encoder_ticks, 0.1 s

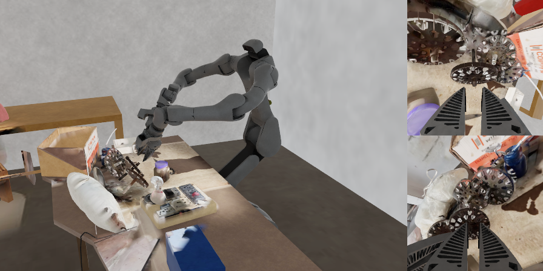R joints -11 -54 -78 -114 138 8 -49, 496 -50 145, 60 33 -73, -30 -75 -59, 23. L joints 6 41 70 -70 -162 35 51, 499 49 130, 24 -53 -81, 42 -70 58, 35. Base. Camera 824 1754 868, -34 -88 -34, -93 36 0
1927,1432,1156,750,3620,2142,1493,23,2113,2511,2848,1256,204,2445,2632,35,0,0,2048

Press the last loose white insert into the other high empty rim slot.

done
